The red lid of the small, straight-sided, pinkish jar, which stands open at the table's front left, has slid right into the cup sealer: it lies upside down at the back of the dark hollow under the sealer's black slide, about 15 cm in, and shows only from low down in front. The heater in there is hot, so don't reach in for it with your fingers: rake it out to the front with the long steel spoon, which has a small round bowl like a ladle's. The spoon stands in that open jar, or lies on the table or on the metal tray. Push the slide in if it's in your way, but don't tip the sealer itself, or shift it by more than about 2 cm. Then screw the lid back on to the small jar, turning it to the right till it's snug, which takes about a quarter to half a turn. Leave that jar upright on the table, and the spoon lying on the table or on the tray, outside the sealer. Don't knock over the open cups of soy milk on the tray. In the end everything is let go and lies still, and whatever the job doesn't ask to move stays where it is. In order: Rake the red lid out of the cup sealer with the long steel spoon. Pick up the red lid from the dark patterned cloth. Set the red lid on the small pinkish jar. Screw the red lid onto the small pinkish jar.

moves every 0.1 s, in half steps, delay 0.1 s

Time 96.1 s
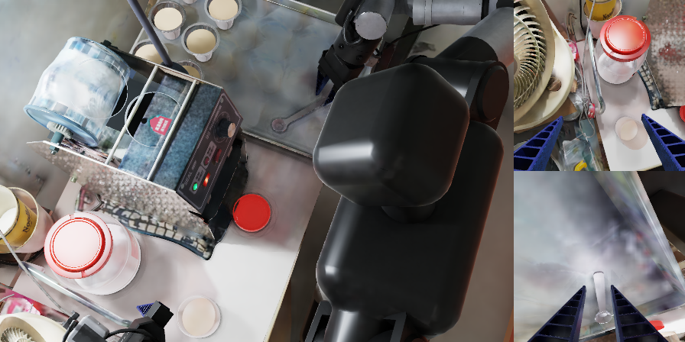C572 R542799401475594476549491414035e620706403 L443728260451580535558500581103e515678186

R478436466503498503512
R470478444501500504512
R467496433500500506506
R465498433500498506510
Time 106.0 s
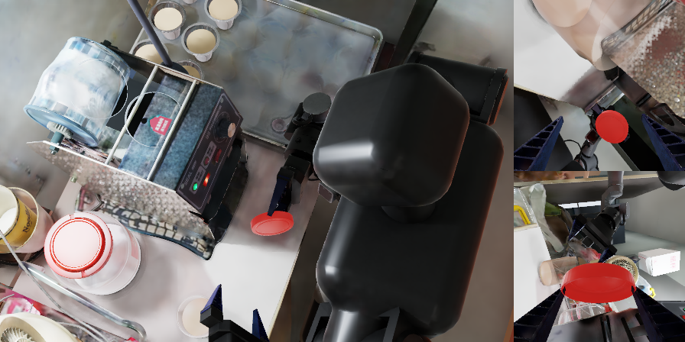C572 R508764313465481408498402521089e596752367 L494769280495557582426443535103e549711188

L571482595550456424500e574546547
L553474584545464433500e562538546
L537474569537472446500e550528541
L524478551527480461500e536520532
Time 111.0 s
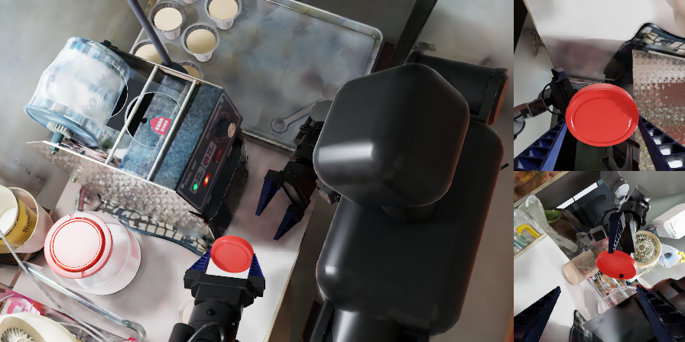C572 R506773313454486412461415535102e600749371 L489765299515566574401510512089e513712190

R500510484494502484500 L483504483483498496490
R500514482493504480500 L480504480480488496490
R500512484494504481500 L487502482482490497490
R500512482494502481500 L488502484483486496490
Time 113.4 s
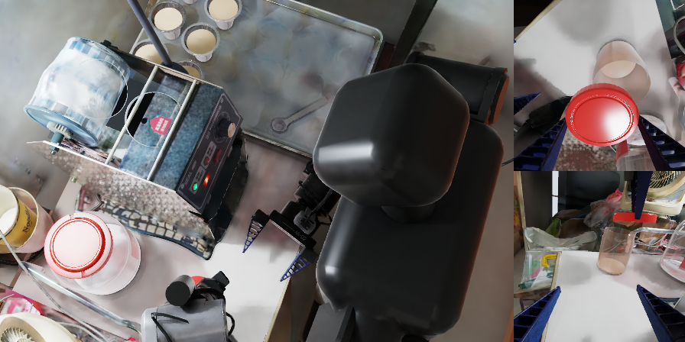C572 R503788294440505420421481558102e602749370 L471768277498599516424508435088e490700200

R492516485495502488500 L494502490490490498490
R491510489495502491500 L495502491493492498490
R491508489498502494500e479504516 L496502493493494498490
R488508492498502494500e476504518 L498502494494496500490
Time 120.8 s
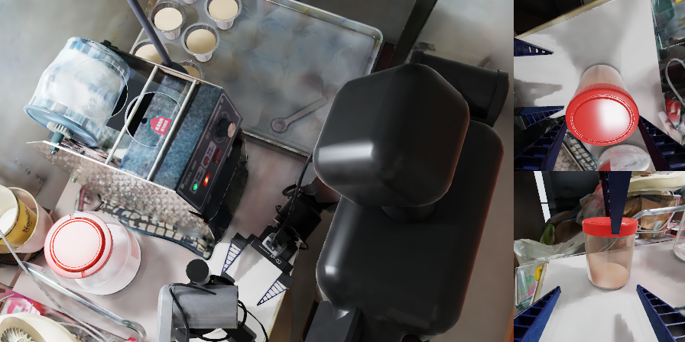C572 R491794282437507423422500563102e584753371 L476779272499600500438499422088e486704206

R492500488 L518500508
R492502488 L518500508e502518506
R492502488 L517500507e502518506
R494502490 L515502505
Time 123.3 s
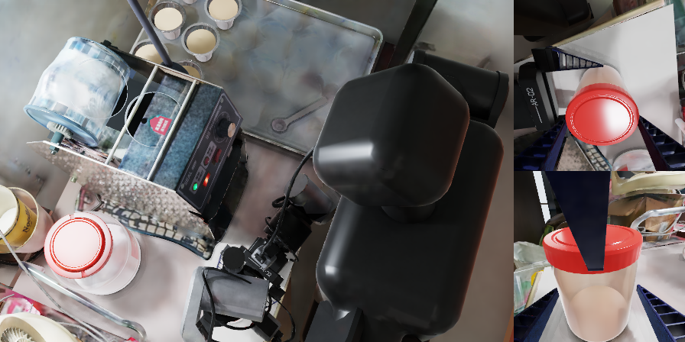C572 R486794275438507422422500562096e578755368 L487779277499600500437499422088e484711211

R498502501500502500460
R500502503500502500460
R500500503500500500460
R498500501500500500460
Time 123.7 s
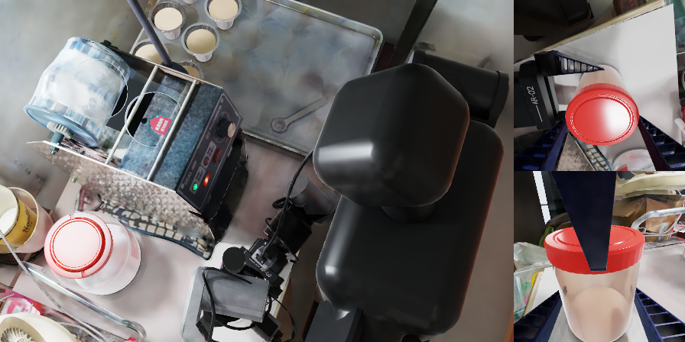C572 R486794275437506422422501563086e578755367 L487779277499600500437499422088e484711211

hold
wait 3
L500500500500520500490
L500504500500540500490
L500508500500544500490
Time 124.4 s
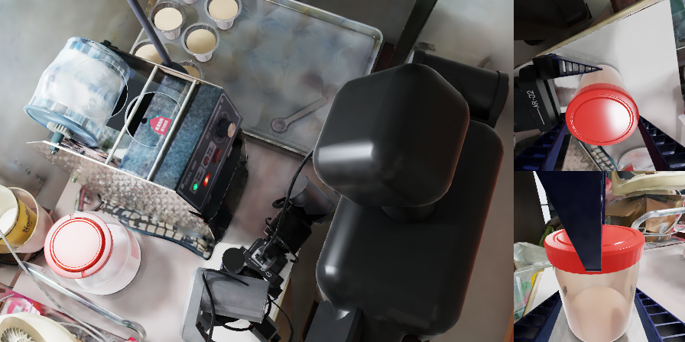C572 R486794275438506422422501563086e578755367 L487779277499600500430499429088e484710211

L501506502500544500490
L502502499499544498490
L502500499499544498490
L503498500499544498490
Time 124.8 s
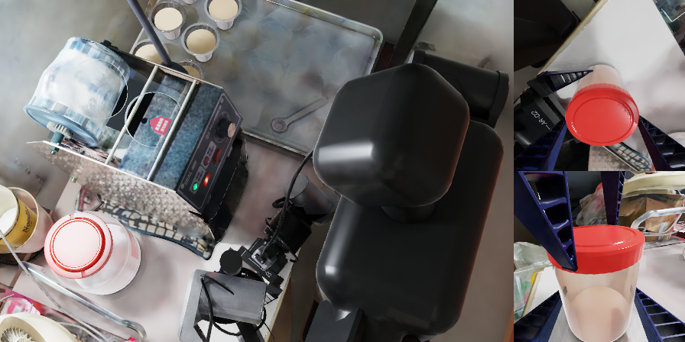C572 R486794275437506422422500563086e578755367 L487779278499600500410499456088e484708210

L503498500499544498490
L503500500500544500490e493480501
L503504500500544500490e494482500
L503506500500546500490
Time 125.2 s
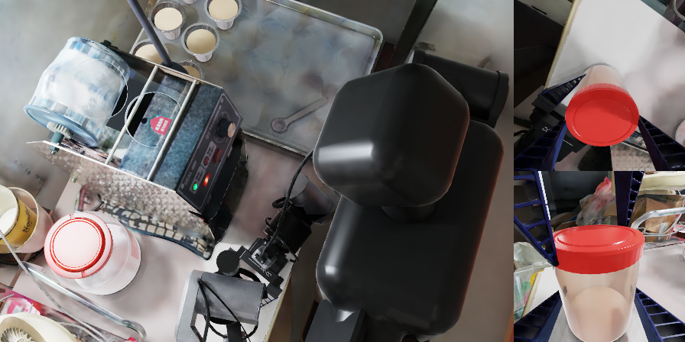C572 R486794275437506422422500563086e578755367 L487779278499600500401499488088e483705210

L503506500499544498490
L503504500499544498490
L503502500499544498490
L504498499499544498490
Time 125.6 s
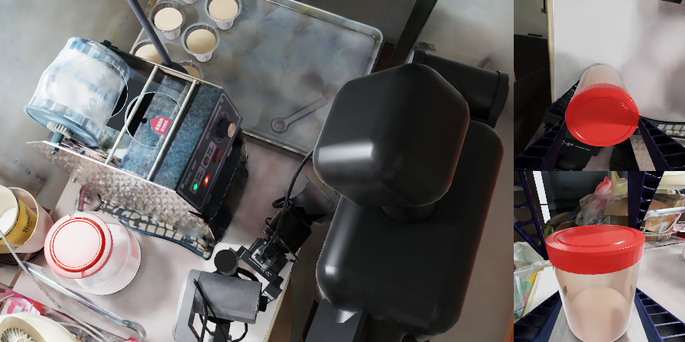C572 R486794275437506422422500563086e578755367 L487779278499600500402499521088e482703210

L504498499499544498490
L503500500500546500490
L503500500500546500490
L500500500500500500490
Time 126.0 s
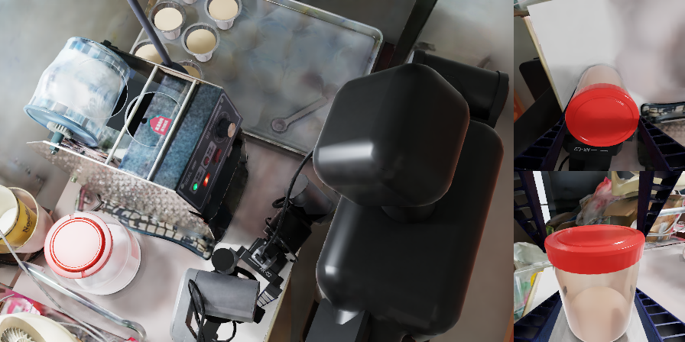C572 R486794275437506422422501563086e578755367 L487779277499600500415499552088e482702210

L500500500500500500490
L500500500500512500490
L501500502500506500490
L501500502500506500490
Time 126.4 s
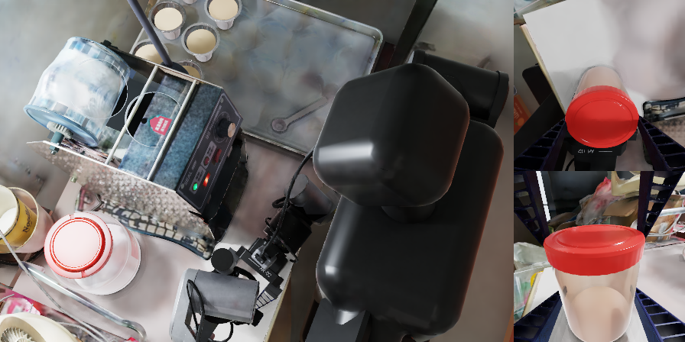C572 R486794275437506422422501563086e578755367 L487779277498600500417499555087e481701210

L501500502500512500490
L501500502500516500490
L500500500500500500490
L500500500500500500490
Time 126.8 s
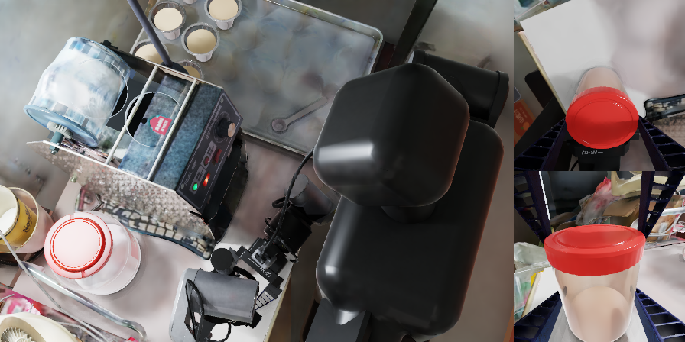C572 R486794275437506422422501563086e578755367 L487779277498600500420499560087e481701210

hold
hold
hold
hold
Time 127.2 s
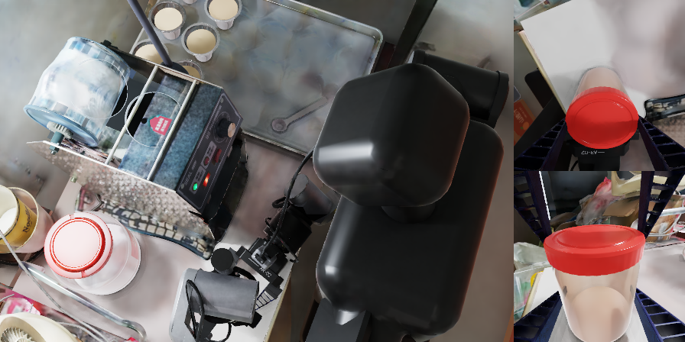C572 R486794275437506422422501563085e578755367 L487779277498600500420499560087e481701210

L500498500
L500496500
L501494502
L500500500
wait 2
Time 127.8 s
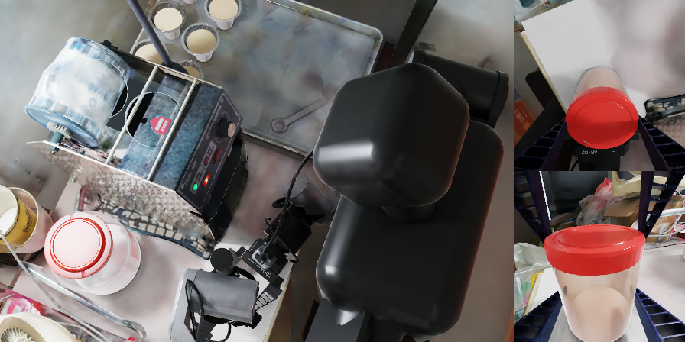C572 R486793275437506422422501563085e578755367 L487779277498600500420499560087e481701210

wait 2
R501502502500500500518 L500498500500500500517
R501502502500500500518 L500498500500500500517
R500500500500500500516 L500498500500500500515
R500498500
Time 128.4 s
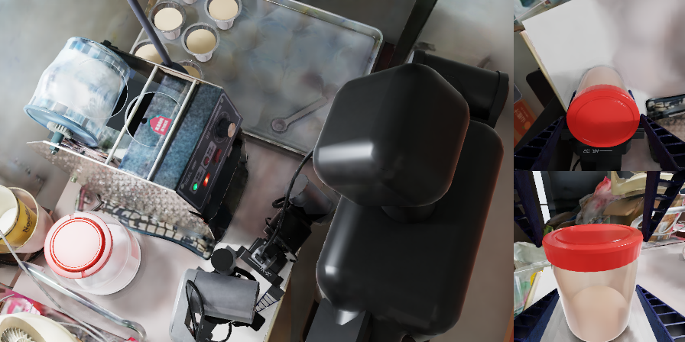C572 R486794276437506422422501563101e578755367 L487779277499600500420499560101e481701210

hold
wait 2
R507494508 L498490501
R515490517 L498480501
R517488520 L498474501
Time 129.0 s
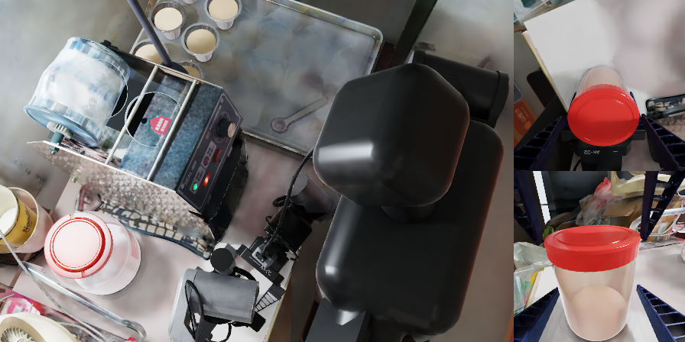C572 R486793277437506422422500563102e579754368 L487777277499600500420499560102e481700210

R519486518 L498474501
R519486518 L498474501
R520488517 L497474503
R525464526 L500456503
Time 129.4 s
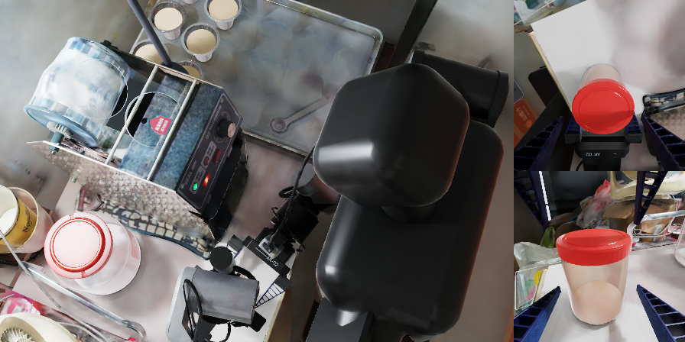C572 R490791281437506422422500563102e582753374 L487772277499600500420499560102e481697210

R533442535 L500436503
R531424532 L495426504
R527418524 L495426504
R515444511 L495456504
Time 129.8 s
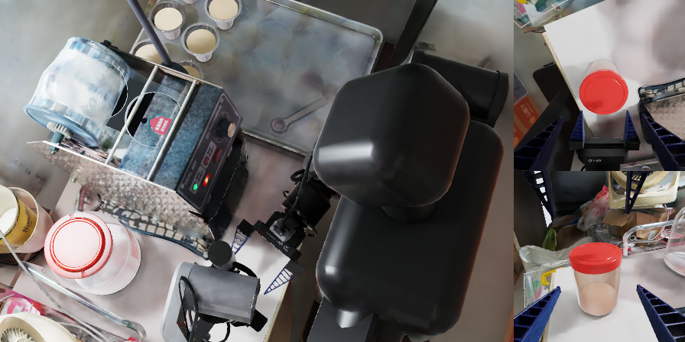C572 R495780288437507423423501563102e587748384 L488760276500600499420500560102e480691210

R506478498 L495486504
R502498496
hold
hold
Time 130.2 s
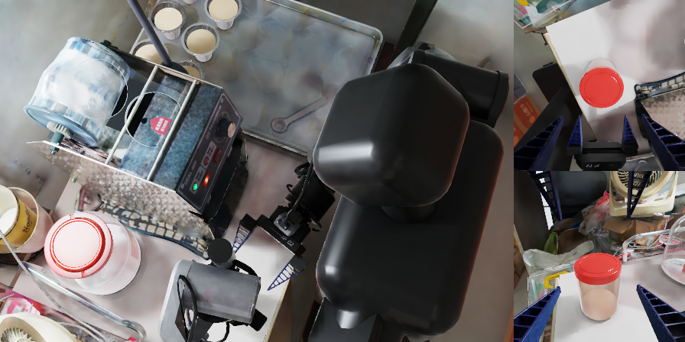C572 R497775289437506422422500563102e587746389 L487756277499600500420499560102e480688210

hold
hold
hold
hold
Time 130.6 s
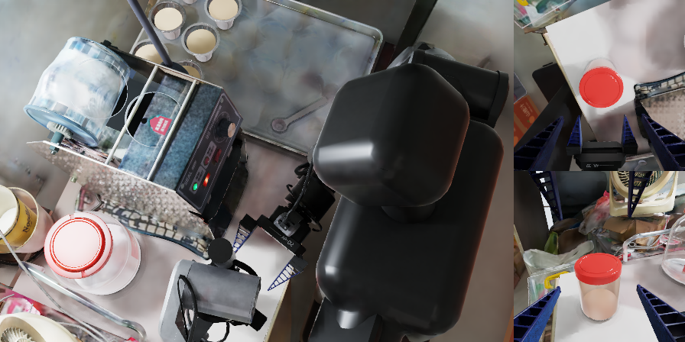C572 R497775289437506422422500563102e587746389 L487756277498600500420499560102e480688210

hold
hold
hold
hold
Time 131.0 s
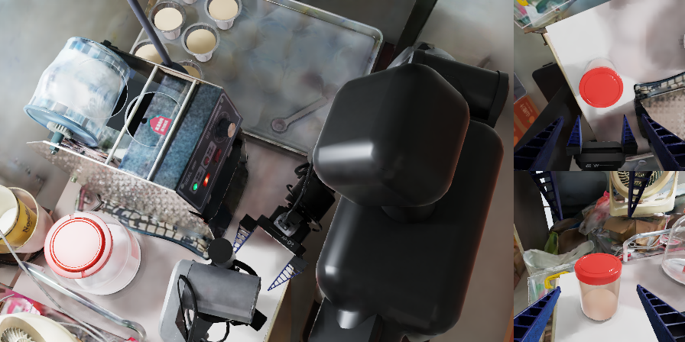C572 R497775289437506422422500563102e587746389 L487756277498600500420499560102e480688210

hold
hold
hold
hold
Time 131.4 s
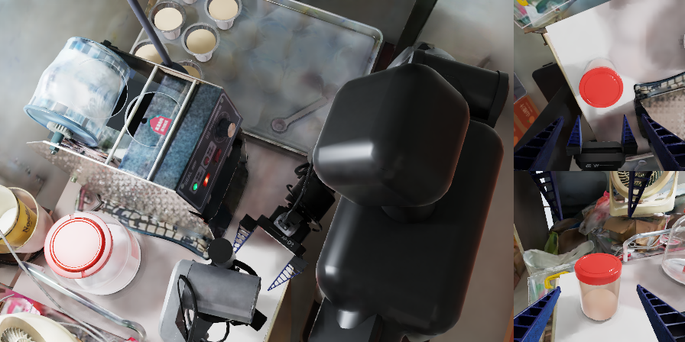C572 R497775289437506422422500563102e587746389 L487756277498600500420499560102e480688210

done
